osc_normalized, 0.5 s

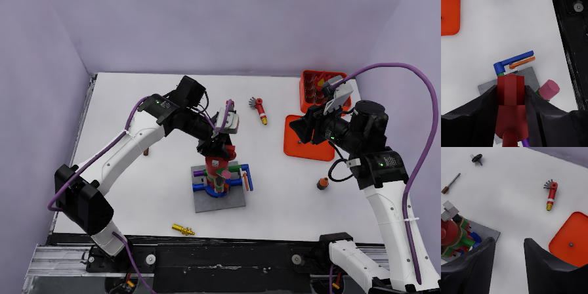R 285 -193 338, 79 53 -32, 51 -85 -15, 31. L 241 -11 261, -17 -83 -52, -98 19 2, 26. Camera -166 15 965, 51 0 -86, 0 -100 0

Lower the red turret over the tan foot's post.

[0.000, 0.000, 0.000, 0.000, 0.000, 0.000, 0.29, -0.013, 0.014, -0.104, 0.014, 0.020, 0.008, 1.00]
